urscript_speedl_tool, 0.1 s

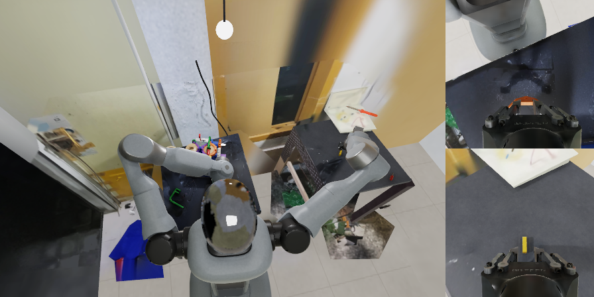R 686 1187 741, 24 89 38, 89 -5 -46, 28. L -28 1165 450, 0 100 -1, -98 0 20, 22. Camera 1247, -2 84 54, 100 2 0

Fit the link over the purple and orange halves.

speedl(in_tool([-0.004, 0.000, 0.003, 0.02, -0.01, 0.01]), a=5) # right
rq_move(185) # right
speedl(in_tool([-0.133, 0.104, -0.094, 0.16, -0.56, 0.26]), a=5) # left
rq_move(243) # left
